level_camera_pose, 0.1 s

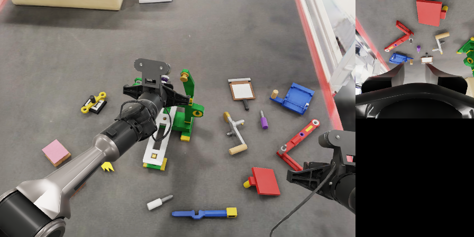R 291 566 254, 1 80 60, -100 -2 4, 32. L -39 593 507, 18 49 85, -98 -1 21, 22. Camera 795, 0 83 56, 100 0 0
R573641314501580560400498504032 L490648377518549585402499521022

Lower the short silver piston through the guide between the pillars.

R573641314501580560400498504033 L490652376517550585402499521000
